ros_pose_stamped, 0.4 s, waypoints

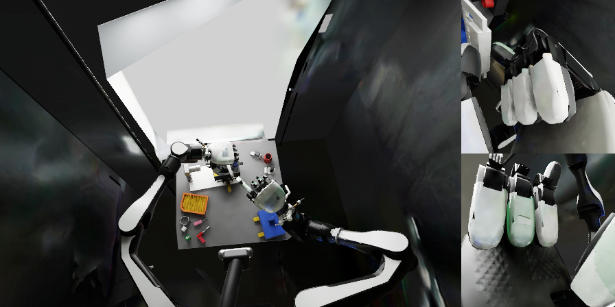R 376 -37 276, 10 90 -43, -36 -37 -86, 68, tips 45 115 73, 50 25 81, 23 78 2, 36 76 -13, 48 75 -28. L 485 16 173, -54 -37 -76, 31 -92 23, 11, tips 30 -94 63, 34 -60 67, 9 -85 -1, 27 -83 -16, 40 -82 -29. Camera 74 8 1189, 43 0 -90, -4 -100 -2
right_pose: {position: {x: 0.3764, y: -0.0368, z: 0.2760}, orientation: {x: -0.826, y: 0.184, z: 0.055, w: 0.530}}
right_gripper: {position: 0.0675}
right_thumb: {thumb_x: 0.0452, thumb_y: 0.1152, thumb_z: 0.0728}
right_index: {index_x: 0.0504, index_y: 0.0248, index_z: 0.0815}
right_middle: {middle_x: 0.0227, middle_y: 0.0777, middle_z: 0.0017}
right_ring: {ring_x: 0.0361, ring_y: 0.0757, ring_z: -0.0134}
right_little: {little_x: 0.0484, little_y: 0.0748, little_z: -0.0285}
left_pose: {position: {x: 0.4847, y: 0.0160, z: 0.1727}, orientation: {x: 0.931, y: 0.114, z: -0.308, w: 0.159}}
left_gripper: {position: 0.0111}
left_thumb: {thumb_x: 0.0296, thumb_y: -0.0940, thumb_z: 0.0626}
left_index: {index_x: 0.0338, index_y: -0.0604, index_z: 0.0675}
left_middle: {middle_x: 0.0094, middle_y: -0.0851, middle_z: -0.0012}
left_ring: {ring_x: 0.0266, ring_y: -0.0827, ring_z: -0.0163}
left_little: {little_x: 0.0396, little_y: -0.0816, little_z: -0.0286}

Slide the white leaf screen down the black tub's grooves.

right_pose: {position: {x: 0.3922, y: -0.0370, z: 0.2538}, orientation: {x: -0.741, y: 0.299, z: 0.232, w: 0.555}}
right_gripper: {position: 0.0748}
right_thumb: {thumb_x: 0.0452, thumb_y: 0.1155, thumb_z: 0.0728}
right_index: {index_x: 0.0503, index_y: 0.0246, index_z: 0.0815}
left_pose: {position: {x: 0.5372, y: 0.0231, z: 0.1450}, orientation: {x: 0.984, y: 0.073, z: -0.155, w: 0.043}}
left_gripper: {position: 0.0000}
left_thumb: {thumb_x: 0.0297, thumb_y: -0.0941, thumb_z: 0.0626}
left_index: {index_x: 0.0338, index_y: -0.0603, index_z: 0.0675}
